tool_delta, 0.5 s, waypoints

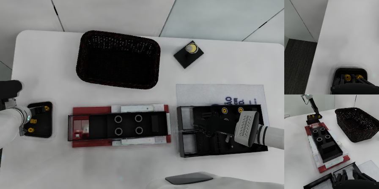R 306 749 79, -66 71 25, 36 0 93, 15. L -277 830 120, -5 96 26, 98 0 20, 15. Camera 858, 13 97 22, 99 -14 0

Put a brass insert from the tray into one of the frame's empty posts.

R500500500500500500501 L505546438491501532485
